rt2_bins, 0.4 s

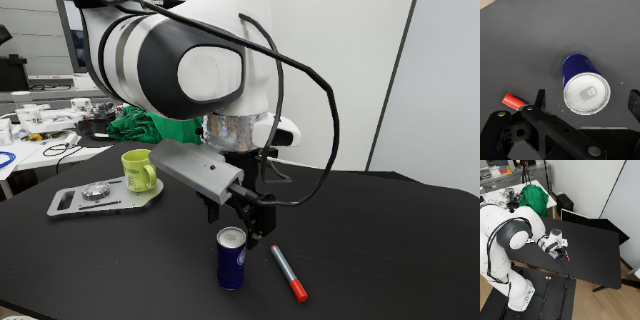R 357 -194 115, 0 0 -100, 51 86 0, 88. Camera 43 -263 408, 89 17 -43, 20 -98 3

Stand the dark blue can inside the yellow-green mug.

0 127 128 123 128 128 128 0
